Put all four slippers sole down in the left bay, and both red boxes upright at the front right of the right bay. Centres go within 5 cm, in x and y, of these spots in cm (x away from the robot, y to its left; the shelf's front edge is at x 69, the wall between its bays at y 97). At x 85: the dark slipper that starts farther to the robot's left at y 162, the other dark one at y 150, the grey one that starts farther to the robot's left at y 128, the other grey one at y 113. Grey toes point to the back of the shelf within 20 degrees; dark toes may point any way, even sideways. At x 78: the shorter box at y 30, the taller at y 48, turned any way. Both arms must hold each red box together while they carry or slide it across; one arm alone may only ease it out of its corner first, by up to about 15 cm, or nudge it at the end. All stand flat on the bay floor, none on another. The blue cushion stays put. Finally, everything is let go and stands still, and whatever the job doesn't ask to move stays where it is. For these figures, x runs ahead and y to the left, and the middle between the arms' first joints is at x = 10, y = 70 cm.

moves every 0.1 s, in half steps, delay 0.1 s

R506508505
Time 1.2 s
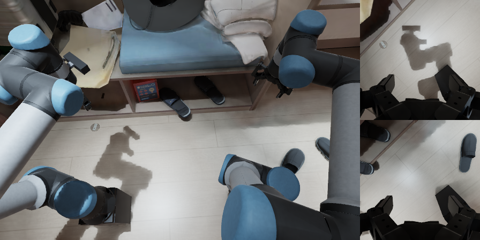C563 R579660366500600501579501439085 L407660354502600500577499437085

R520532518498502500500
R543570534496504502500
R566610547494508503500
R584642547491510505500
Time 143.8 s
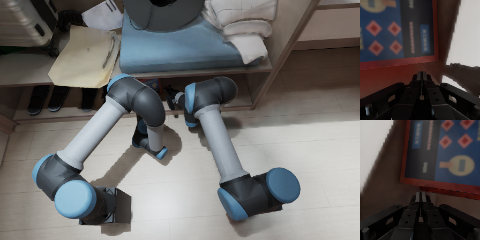C563 R473778455443542570473409532001 L431779436474542587512591460001

R502506498
R502504498
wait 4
R493500507 L499500510
R489500513 L496500520
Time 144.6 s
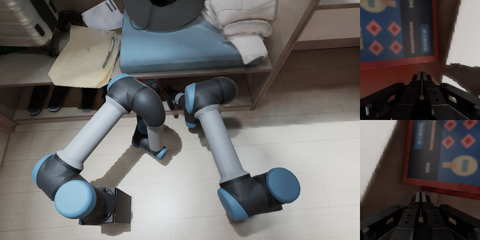C563 R473779455443542570473409533001 L431779436474542587512591460001

R484500517 L495500526
R486502515 L496500524
R486502515 L496500522
R487500513 L496500520
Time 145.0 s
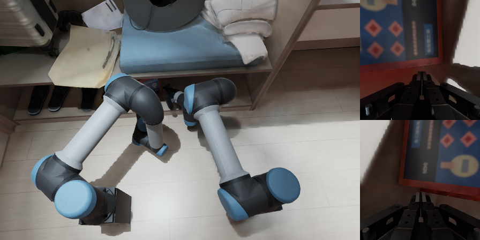C563 R471779458443542570473409533001 L430779440474542587512591460001

R487500511 L496500518
R489500509 L498500516
R489500509 L499500514500502500499
R489500507 L499500514
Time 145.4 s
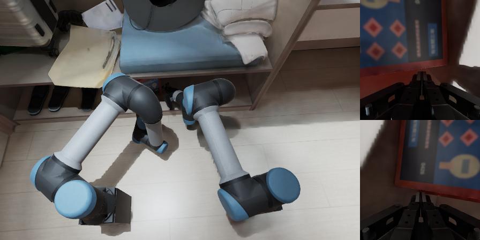C563 R469779460443542570473409533001 L429779443474542587512591460001

R489500507 L499500512
R491502505 L499500512
R491500505 L499500510
R493500505 L499500510
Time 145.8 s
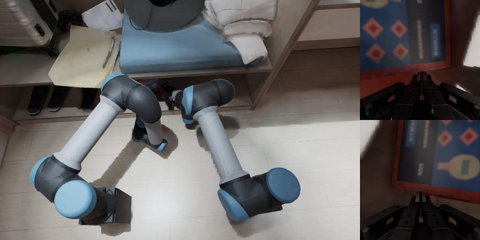C563 R468779461443542570473409533001 L429779445475542587512591460001

R493500505 L499500508
R494500503 L499500508
R494500503 L499500506
R494500503 L499500506
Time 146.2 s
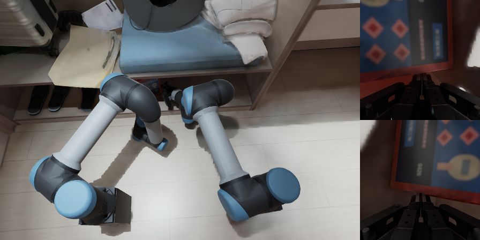C563 R467779462443542570473409533001 L429779446475542587512591460001

R494500503 L500500504
R494500499 L502500504
R492500499 L504500504
R492500497 L506500505
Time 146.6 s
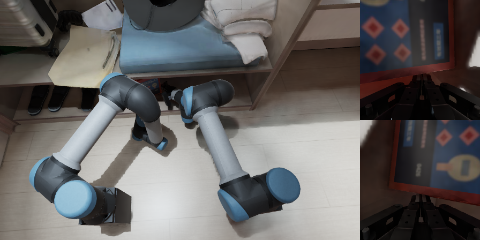C563 R467779463443542570473409533001 L429779447475542587512591460001

R490500497 L508500503
R492500497 L508500503
R490500497 L508500503
R490500497 L508500503
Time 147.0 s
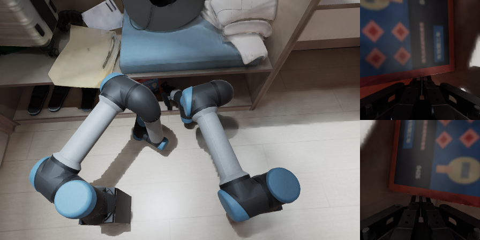C563 R466779462443542571473409533001 L429779447475542587511591460001

R490500497 L508500503
R492500497 L506500503
R494500495 L506500503
R494500495 L506500501
R494500497 L506500501
R494500497 L504500500
R494500497 L504500500
R496500498 L504498500
R496500498 L504498500
R496500498
R496500498
R496500498
R496500498
R496500498
R507500493 L514500497
R517500488 L527500495500502500499
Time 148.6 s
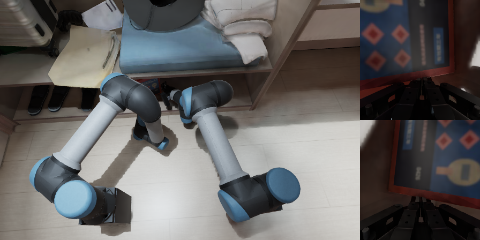C563 R466779462443542571473409533001 L430779448475542587512591460001

R526498484500502500499 L535498491
R527496487 L537498492500504500499
R527494487 L537498492
R527494489 L537498492500506498499
